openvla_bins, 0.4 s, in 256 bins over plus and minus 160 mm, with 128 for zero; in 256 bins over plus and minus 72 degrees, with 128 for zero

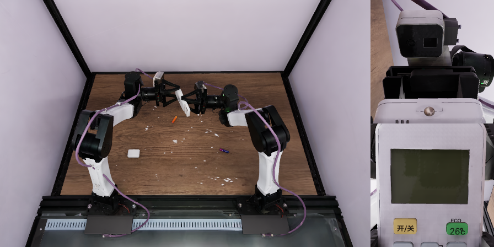R -4 -90 900, -100 1 -8, -7 44 89, 54. L -37 -128 914, 99 -5 9, 6 -44 -90, 67. Camera 946, -1 -52 -85

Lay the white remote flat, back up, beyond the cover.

128 128 128 129 128 128 33 128 128 129 128 128 128 32
